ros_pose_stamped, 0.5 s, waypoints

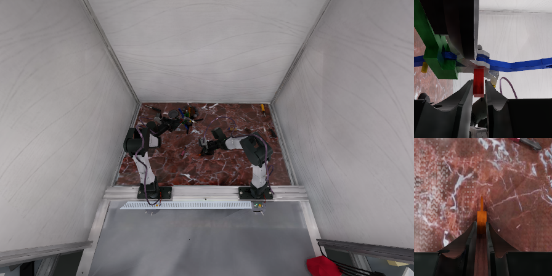R 259 26 19, -15 85 -50, 98 18 2, 10. L 438 182 150, 71 -70 3, 2 6 100, 11. Camera -178 4 964, 51 -1 -86, 0 -100 1
right_pose: {position: {x: 0.2590, y: 0.0257, z: 0.0194}, orientation: {x: -0.550, y: -0.669, z: -0.325, w: 0.379}}
right_gripper: {position: 0.0102}
left_pose: {position: {x: 0.4380, y: 0.1818, z: 0.1495}, orientation: {x: 0.636, y: 0.288, z: 0.260, w: 0.667}}
left_gripper: {position: 0.0112}

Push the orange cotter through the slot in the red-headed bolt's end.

right_pose: {position: {x: 0.2655, y: 0.0153, z: 0.0669}, orientation: {x: -0.556, y: -0.661, z: -0.319, w: 0.390}}
right_gripper: {position: 0.0003}
left_pose: {position: {x: 0.4383, y: 0.1820, z: 0.1493}, orientation: {x: 0.636, y: 0.288, z: 0.260, w: 0.667}}
left_gripper: {position: 0.0001}
